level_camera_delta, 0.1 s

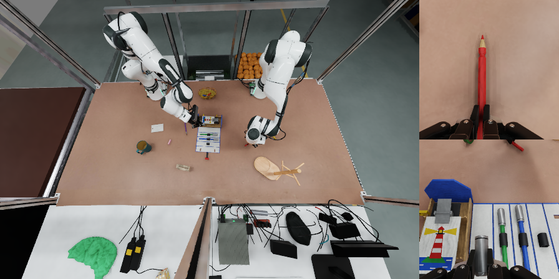R -90 908 456, 61 79 -3, -5 0 -100, 17. L 337 1020 337, 27 95 17, 52 1 -85, 9. Camera 1039, -2 94 33, 100 2 0

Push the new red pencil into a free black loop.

R500500500500500500483 L495457502499505501491
